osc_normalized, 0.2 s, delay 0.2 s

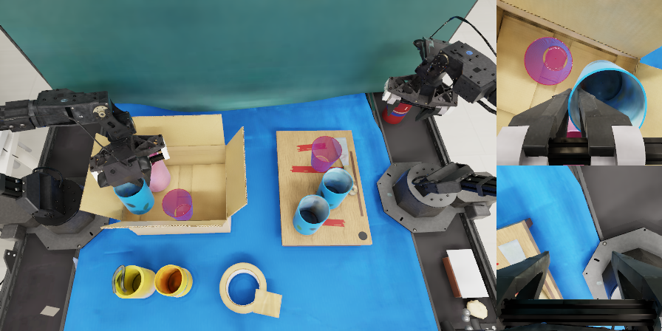R 163 -410 183, 9 -3 -100, -34 -94 0, 59. L -2 222 197, -32 -10 -94, -34 94 2, 4. Camera -283 -5 817, 45 -1 -89, -4 -100 -1

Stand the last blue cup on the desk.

[0.000, 0.000, 0.000, 0.000, 0.000, 0.000, -0.97, 0.001, 0.004, 0.032, 0.000, 0.000, 0.000, 1.00]
